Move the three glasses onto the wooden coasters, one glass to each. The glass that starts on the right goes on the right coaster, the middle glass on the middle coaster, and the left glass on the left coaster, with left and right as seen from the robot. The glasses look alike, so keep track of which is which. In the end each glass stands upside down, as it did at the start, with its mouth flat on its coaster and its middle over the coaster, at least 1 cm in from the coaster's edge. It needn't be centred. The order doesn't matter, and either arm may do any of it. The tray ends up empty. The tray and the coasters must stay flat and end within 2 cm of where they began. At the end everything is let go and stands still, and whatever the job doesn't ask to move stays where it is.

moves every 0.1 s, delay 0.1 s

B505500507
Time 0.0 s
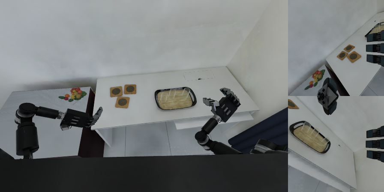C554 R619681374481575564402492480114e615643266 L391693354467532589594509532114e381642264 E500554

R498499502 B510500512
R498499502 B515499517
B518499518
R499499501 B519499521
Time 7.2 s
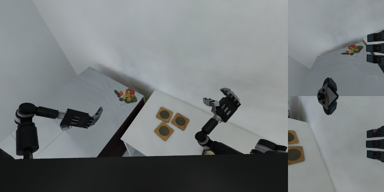C554 R619681374481575564402492480114e615643264 L391693354467532589594509532114e381642263 E500554

hold
hold
hold
hold
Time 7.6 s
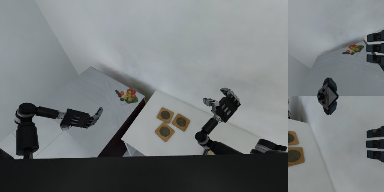C554 R619681374481575564402492480114e615643265 L391693354467532589594509532114e381642264 E500554

R504501500500501500500e499500501
R517504499498505501500e499500502
R533508496497511502500e498500503
R549511492496516503500e497499505
R561516486494520504500e497499505
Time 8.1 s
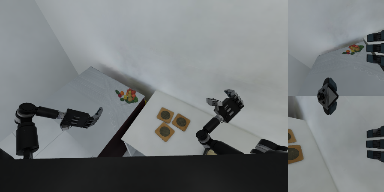C554 R632684372488577563401489494114e614643266 L391693354467532589594509532114e381642264 E500554

R569520477492524505500e498499506
R574525467491527507500e498498507
R574530456491529509500e499498508
R569534445490530511500e499497508
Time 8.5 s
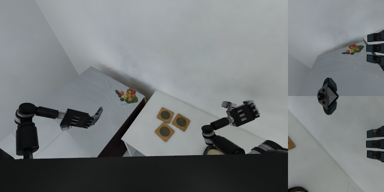C554 R663694359503584554408482534114e613642269 L391693354467532589594509532114e381642264 E500554

R560538436490530513500e500497508
R548541429490531515500e500497509
R535543425490531517500e501496510
R520543425492529518500e502496509
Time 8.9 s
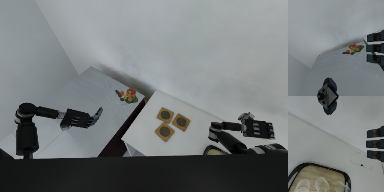C554 R685711330505593537438474574114e613641273 L391693354467532589594509532114e381642263 E500554

R506541427493527518500e502497508
R494539432494526518500e503496509
R484536441495524518500e504496509
R478531451496521517500e504497508
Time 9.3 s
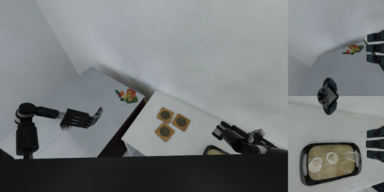C554 R684728301492596527478472593114e614639277 L391693354467532589594509532114e381642263 E500554

R476525461498517514500e503497506
R477519470499514512500e502498504
R481514479499510509500e502498504
R489508489499506505500e502499503
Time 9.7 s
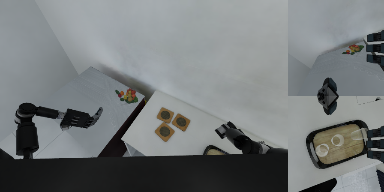C554 R676736288481594528504472596114e616638279 L391693354467532589594509532114e381642264 E500554

R496503497e502499502
hold
hold
hold
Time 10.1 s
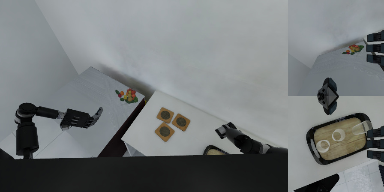C554 R674737287479594527506474596114e616638280 L391693354467532589594509532114e381642264 E500554

hold
R500504500
R500508500
R500509500
R500509501
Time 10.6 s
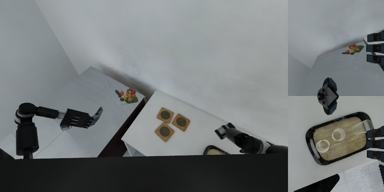C554 R674740286480594527506474596114e618637285 L391693354467532589594509532114e381643264 E500554

R499511501496499496500
R501507501493499495500
R500506501493498495500e496515522
R501508502493500495500e493520514
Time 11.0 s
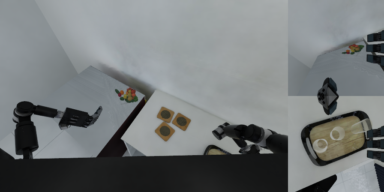C554 R675737286486597520503480598114e620632294 L391688354467532589594509532114e380642264 E500554

R499512501495502498500 L500497500
R499515501498501499500 L500495500
R499516500 L500494500
R500515500 L500492499
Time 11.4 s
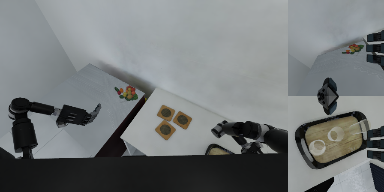C554 R674733286488598516504484599114e619630297 L392681354467532589594509532114e380642266 E500554

R499515500 L500492499
R499515499 L500493499
R499515499 L500493499
R499515499 L500494499
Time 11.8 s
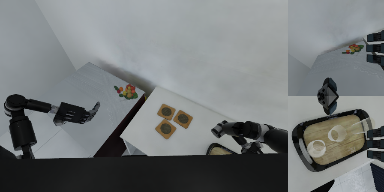C554 R674733286488598516504484599114e619631297 L392674354467532589594509532114e380641269 E500554

R499515500 L500495500
R499515500 L500495500
R499515499 L500494499
R498515499 L500495499
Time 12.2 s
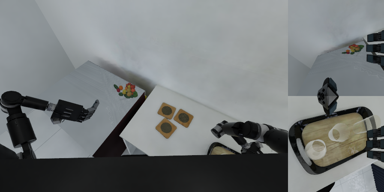C554 R674734286488598516504484599114e618631297 L392669354467532589594509532114e380641271 E500554

R498516500 L500495500
R499516500 L499495500
R499515499 L499495499
R499513499 L500495499
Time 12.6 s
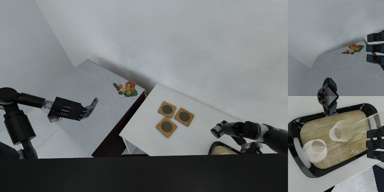C554 R673734286488598516504484599114e618630297 L391663354467532589594509532114e379640274 E500554

R499509500 L500495500
R500508500 L500494500
R499509500 L500494499
R499510500 L500496500
